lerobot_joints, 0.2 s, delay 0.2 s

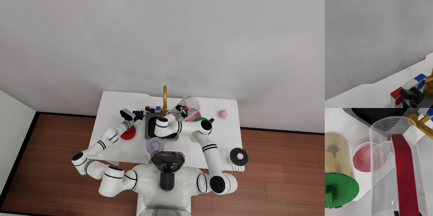R joints 96 104 60 81 35 -127 127, 431 -100 356, 60 -42 -68, 72 65 23, 26. L joints -17 -77 -50 -92 149 -11 -25, 474 197 178, 74 -41 -54, -51 -86 -6, 6. Camera -23 16 1345, 42 2 -91, 5 -100 0
{"right_j1.pos": 96.3, "right_j2.pos": 104.4, "right_j3.pos": 60.4, "right_j4.pos": 81.3, "right_j5.pos": 35.3, "right_j6.pos": -126.8, "right_j7.pos": 126.7, "right_grip.pos": 42, "left_j1.pos": -16.8, "left_j2.pos": -77.1, "left_j3.pos": -50.5, "left_j4.pos": -92.1, "left_j5.pos": 148.7, "left_j6.pos": -11.4, "left_j7.pos": -24.9, "left_grip.pos": 10}

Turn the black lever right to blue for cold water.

{"right_j1.pos": 86.0, "right_j2.pos": 91.4, "right_j3.pos": 69.8, "right_j4.pos": 93.3, "right_j5.pos": 47.7, "right_j6.pos": -120.8, "right_j7.pos": 129.9, "right_grip.pos": 0, "left_j1.pos": -21.4, "left_j2.pos": -82.4, "left_j3.pos": -37.9, "left_j4.pos": -67.2, "left_j5.pos": 146.7, "left_j6.pos": 17.4, "left_j7.pos": -26.4, "left_grip.pos": 7}
